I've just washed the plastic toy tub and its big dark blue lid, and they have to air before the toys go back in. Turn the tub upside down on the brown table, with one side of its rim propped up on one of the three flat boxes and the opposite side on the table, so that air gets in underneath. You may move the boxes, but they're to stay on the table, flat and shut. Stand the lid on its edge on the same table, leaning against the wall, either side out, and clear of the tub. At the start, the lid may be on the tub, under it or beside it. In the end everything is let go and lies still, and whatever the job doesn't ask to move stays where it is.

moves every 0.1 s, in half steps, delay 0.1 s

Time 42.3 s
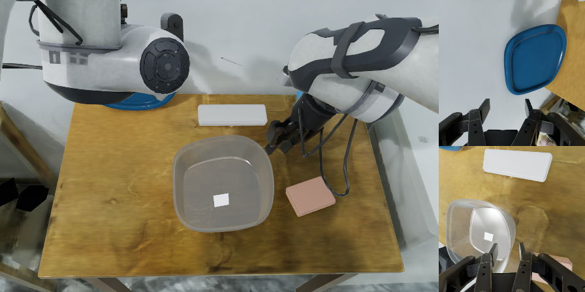C561 R538683354464592486587539531041e570543273 L449639393461561569503576435064e428541256

hold
hold
hold
hold
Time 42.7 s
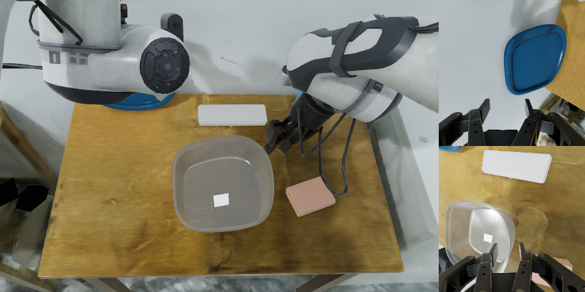C561 R537683354464592486587539531041e570543274 L449639393461561569503576435064e428541256

hold
R490522497503496499500
R480546495505494499500
R474560492504494498500
R476568486
R480560482
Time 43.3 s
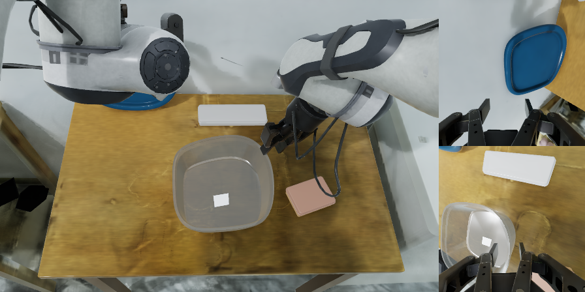C561 R535688355464593488586538533041e569544278 L449639393461561569503576435064e428541256

R486548485
R491528488
R494512490
R495502493
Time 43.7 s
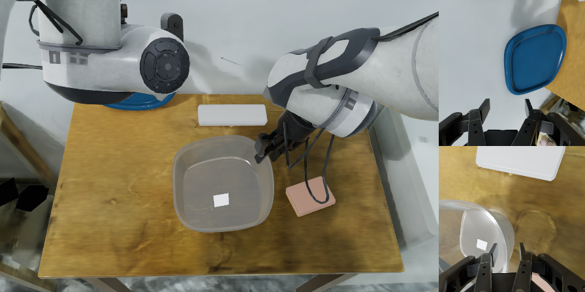C561 R533695354465593487586537534041e567546283 L449639393461561569503576435064e428541256

R494498494
R494498494
R495498493
R497498494
R499500493
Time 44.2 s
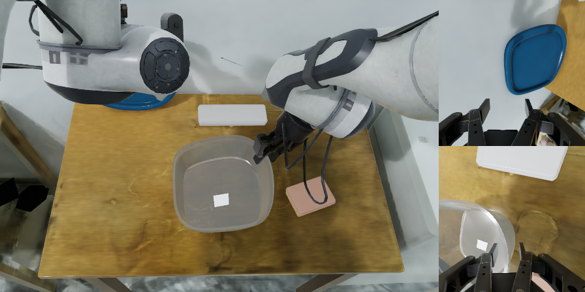C561 R532695354465593487586537534041e567547284 L449639393461561569503576435064e428541256

R503500495500500500460
R506500494500502500460
R506500494500502500460
R505500496500500500473
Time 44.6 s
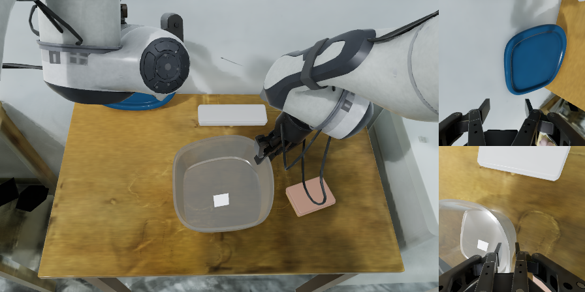C561 R532695354465593487586537534020e567547283 L449639393461561569503576435064e428541256

R505498496500500500486
R504500498500500500486
R504498498500500500486
R504496498
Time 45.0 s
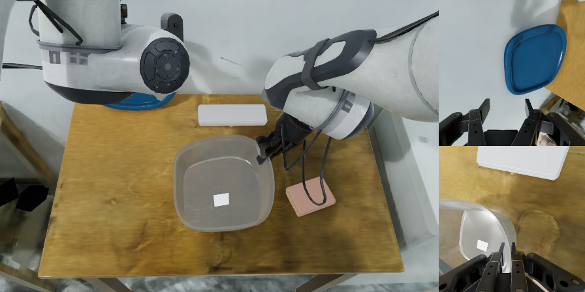C561 R532695354465593487586537534014e567547283 L449639393461561569503576435064e428541256

R504486498
R502476497
R502458497
R502440497
R500444496
R499454493
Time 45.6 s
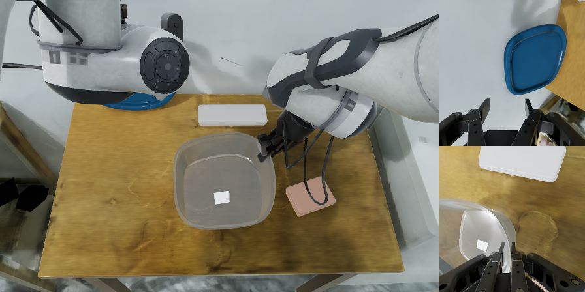C561 R532693354464593488586537534014e568546281 L449639393461561569503576435064e428541256

R503468490
R504480489495500497490
R503484490493500496490
R502486492493500496490
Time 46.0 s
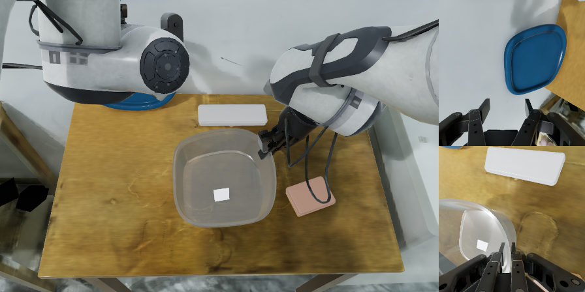C561 R532690354464593489586537535014e568545278 L449639393461561569503576435064e428541256

R500484496
R500486500
R500490504
R500496504
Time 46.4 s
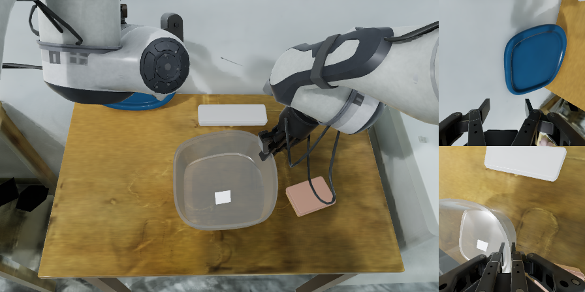C561 R532688353465593487586537534014e568544277 L449639393461561569503576435064e428541256

R500500504
R498504503
R497504505
R495504504
R495504504
R496504502
R496504502
R496504502
R496504502
R501474503505498487490
R502444504509498475490
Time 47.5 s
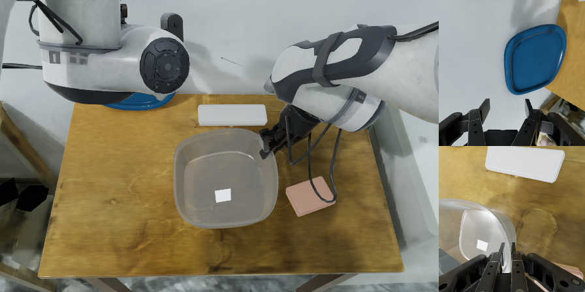C561 R533687353466593487587536534014e569544275 L449639393461561569503576435064e428541256

R506404506514498467490
R506368501520496465490
R521356500524496463490
R535358499525494461490
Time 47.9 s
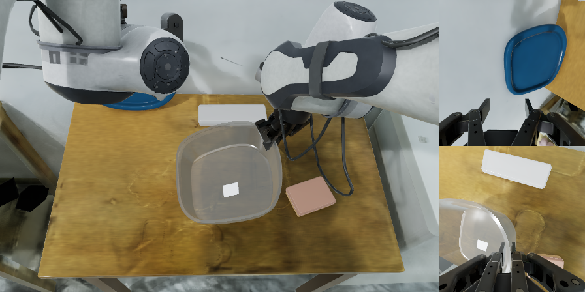C561 R534677356483598490591519537014e569542268 L449639393461561569503576435064e428541256

R553378505525494457490
R564398509525494457490
R575416518523494456490
R582424522523494456490
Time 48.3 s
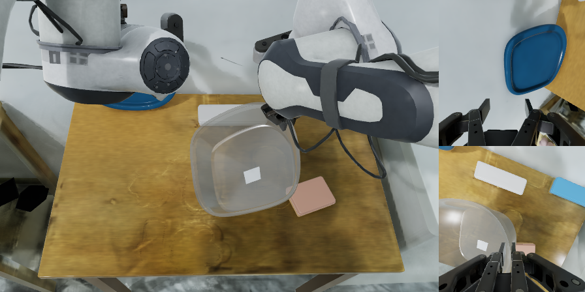C561 R541659357506600502591493541014e570541252 L449639393461561569503576435064e428541256

R586432523524494454490
R585434525524494454490
R586438523524494454490
R582444522523494456490
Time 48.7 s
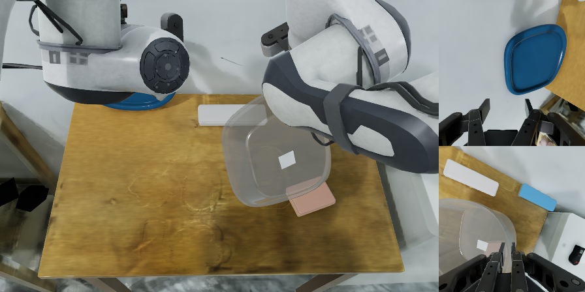C561 R554650362530594514585467541014e569541247 L449639393461561569503576435064e428541256

R559458513518496469490
R552468509516496472490
R550474505516494472490
R549478503514494471490
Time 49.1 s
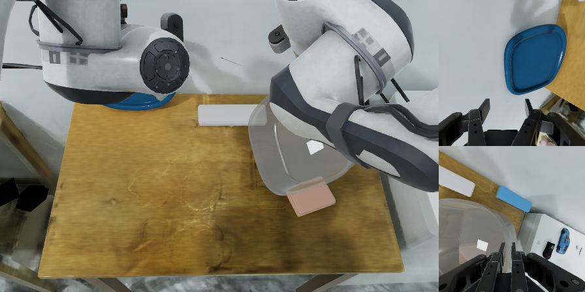C561 R563644367545586523577449538014e567542244 L449639393461561569503576435064e428541256

R540484495511494476490
R534488492511496481490
R533490491510496483490
R531490490510496483490
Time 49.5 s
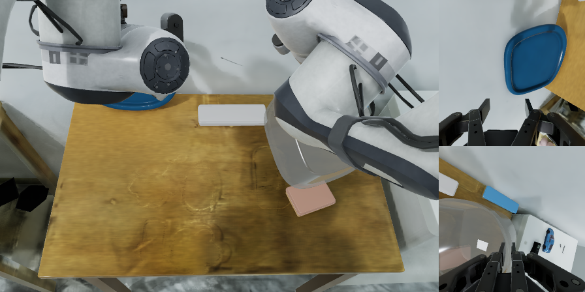C561 R568641369554579528571439536014e565542244 L449639393461561569503576435064e428541256

R528492488509494484490
R525494489509494484490
R525494489509494484490
R525496489508494486490
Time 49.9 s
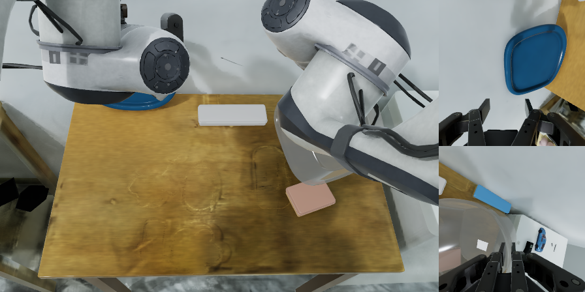C561 R571640370559574531566433534014e565542243 L449639393461561569503576435064e428541256

R519498488506494490490
R512498486504494493490
R508500486503494495490
R505500487502494497490
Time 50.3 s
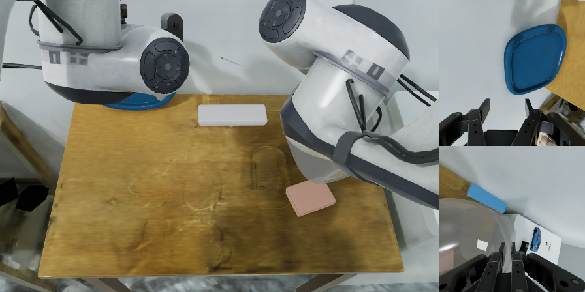C561 R574639370562571533563430533014e564542243 L449639393461561569503576435064e428541256

R503500486502496497490
R503500486502496497490
R502500488
R502500492
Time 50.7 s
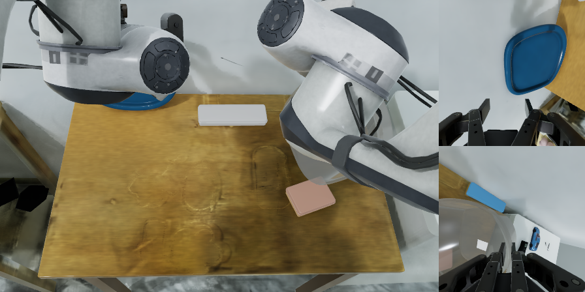C561 R574639369563570533562429533014e563542242 L449639393461561569503576435064e428541256

R502500497
hold
hold
R498502503
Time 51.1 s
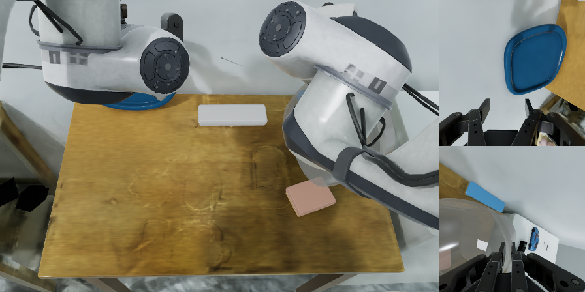C561 R574639368563569535561428532014e562543239 L449639393461561569503576435064e428541256

R498502503
R498502503
R498502503
R498502503
R498502503
R498502503
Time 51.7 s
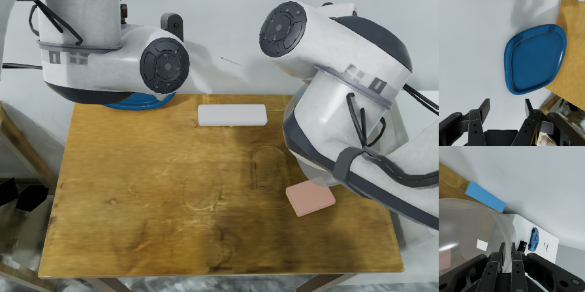C561 R574639368563569535561428533014e562543239 L449639393461561569503576435064e428541256

R515500511505498487490
R532498516513496473490
R543498518521494464490
R545504514524496458490
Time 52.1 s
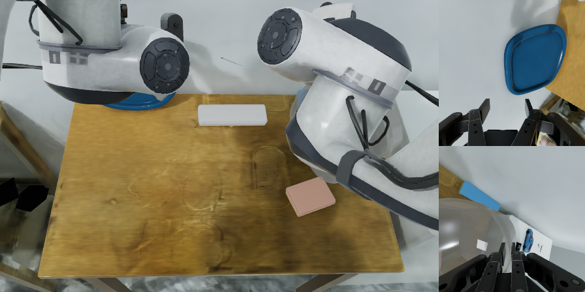C561 R577637370567563539554422532014e561543239 L449639393461561569503576435064e428541256

R536522509527496458490
R531534506527496458490
R519558504528498456490
R509574500528498456490
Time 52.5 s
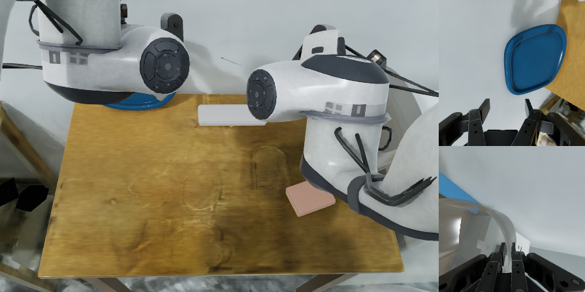C561 R584638371578541548533409524014e558543244 L449639393461561569503576435064e428541256

R492586498528498459490
R476596498529498461490
R452586491530498464490
R431576484530500464490
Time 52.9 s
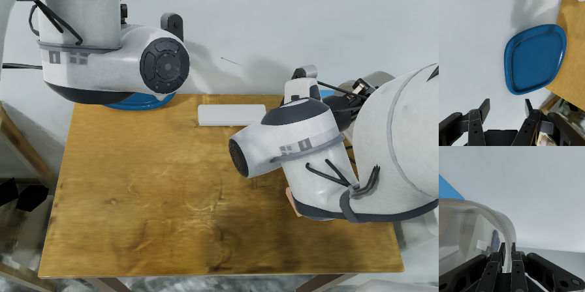C561 R585647368584512553507401511014e561543265 L449639393461561569503576435064e428541256

R421564485526500471490
R417554487523498476490
R425546487520498477514
R433534485522498473505
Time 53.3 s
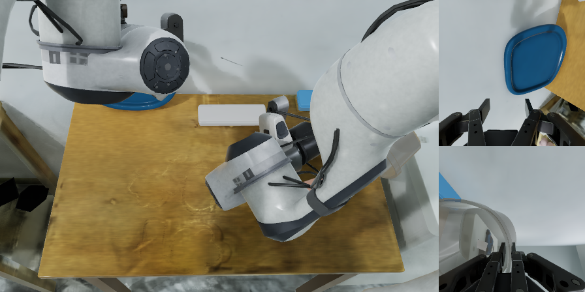C561 R577655364585494552492400501014e565554297 L449639393461561569503576435064e428541256

R431532476518498485507
R424540468511498497500
R424548459503500511505
R428548452498502520500
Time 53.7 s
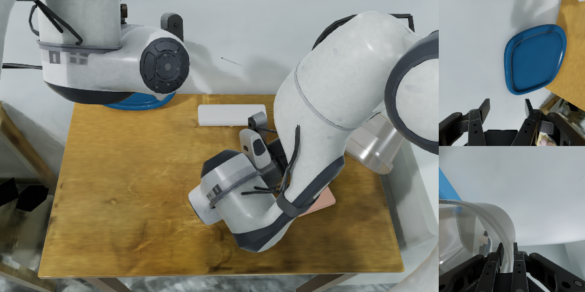C561 R568661361584486553486401497020e560565310 L449639393461561569503576435064e428541256

R431552451499502522509
R434560451498502524506
R437570453497502521515
R442580453495502520510
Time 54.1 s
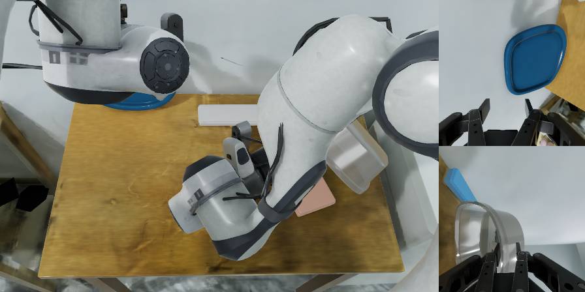C561 R560667357585496553495400501029e556567311 L449639393461561569503576435064e428541256

R447588456496504519520
R454594460496504519511
R459598463495504518515
R465596464496504516507
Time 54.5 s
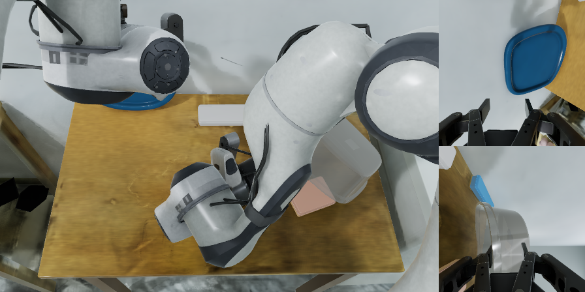C561 R553677353584505554504400505050e553571314 L449639393461561569503576435064e428541256

R470596464495506518505
R473588466496506516500
R477580468496506516500
R480570470497504514500
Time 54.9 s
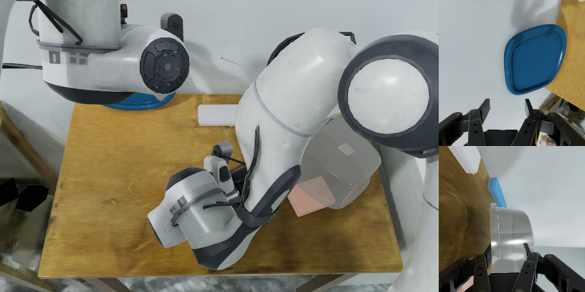C561 R549687351584514553511401509056e552576317 L449639393461561569503576435064e428541256

R483556474499504511500
R483546477500502509500
R482538478496502516500
R481532477492502523500
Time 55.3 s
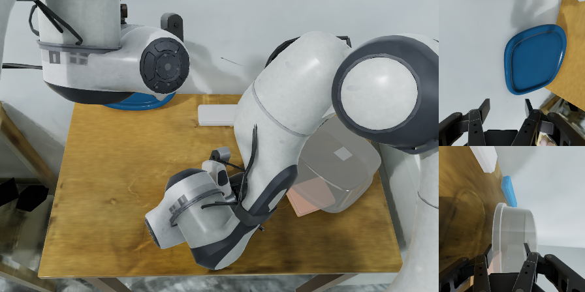C561 R547694349583521551517402513056e552578319 L449639393461561569503576435064e428541256

R481522477486502533500
R485508478482502540500
R477482471480500539500
R472458461481498533500
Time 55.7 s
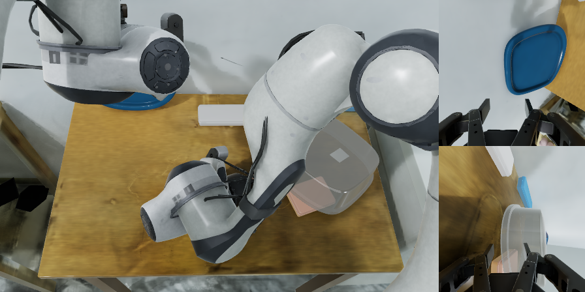C561 R542700348579539547533408520056e557575318 L449639393461561569503576435064e428541256

R461424448482498531500
R450400442481496533500
R460382449483496534516e540346302
R487400467489494524516e525370314
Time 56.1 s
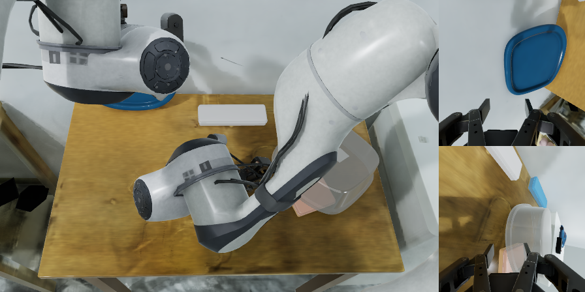C561 R533692342569561539552421531056e567563308 L449639393461561569503576435064e428541256

R510412478495496518516
R523432481496496511500
R521458480496498507500e532464424
R517480482e522484462
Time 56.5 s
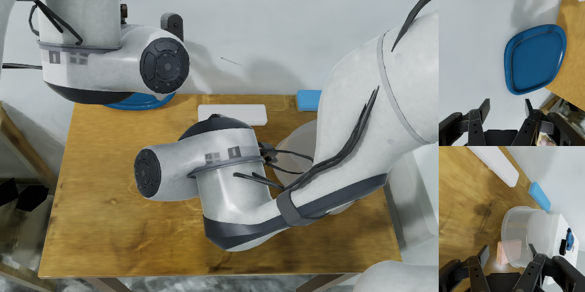C561 R530678341560571538560429537072e573548288 L449639393461561569503576435064e428541256

R510500483
R501504482
R494504483
R493502484
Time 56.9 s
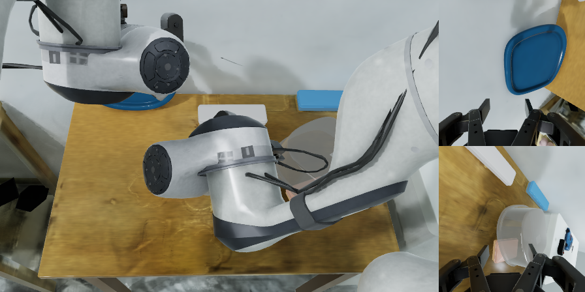C561 R533677340559571537561430537072e576547284 L449639393461561569503576435064e428541256

R494502487
R498500492
hold
hold
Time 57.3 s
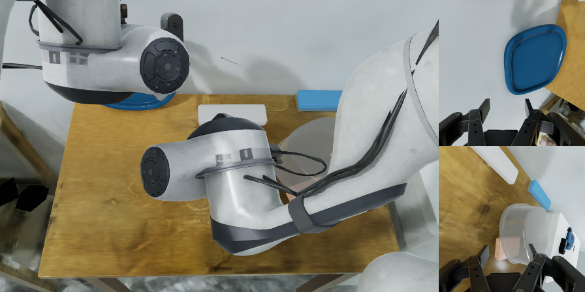C561 R532677338559572537561431538072e576546284 L449639393461561569503576435064e428541256

hold
hold
hold
hold
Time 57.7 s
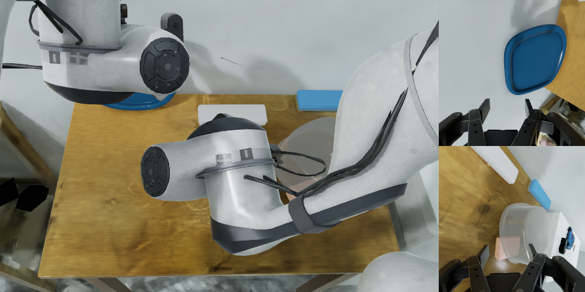C561 R532677338559572536561431538072e576546284 L449639393461561569503576435064e428541256

hold
hold
hold
hold
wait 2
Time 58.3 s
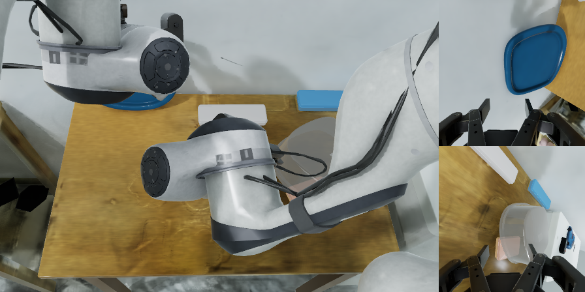C561 R532677338559572536562431537072e576546284 L449639393461561569503576435064e428541256

hold
hold
hold
hold
